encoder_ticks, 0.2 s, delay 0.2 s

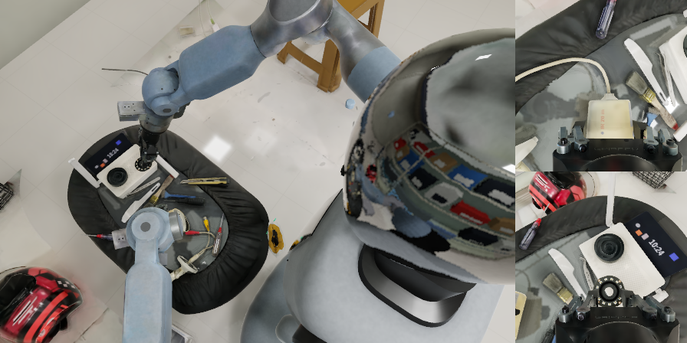R joints 30 68 -91 68 93 -36 -9, 623 -24 94, 24 33 -91, 79 -62 -2, 32. L joints 29 -56 23 -102 -130 -10 -72, 465 69 44, 32 -21 -93, 70 -61 38, 62. Camera 78 179 1030, 25 -35 -90, -81 -58 0
2391,2827,1017,2821,3103,1639,1950,32,2373,1411,2305,884,564,1929,1229,62

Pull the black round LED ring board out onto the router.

2384,2914,947,2688,3135,1644,1895,21,2349,1414,2363,880,590,1908,1243,49
